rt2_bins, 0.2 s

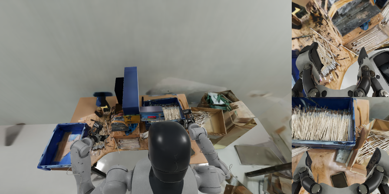R 465 -255 276, 83 9 -54, 13 -99 3, 121. L 355 427 259, 70 -33 -64, -48 -87 -8, 77. Camera -84 75 1235, 64 0 -77, -2 -100 -2

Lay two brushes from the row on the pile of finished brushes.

0 128 128 128 128 128 128 0 124 118 116 138 136 117 179
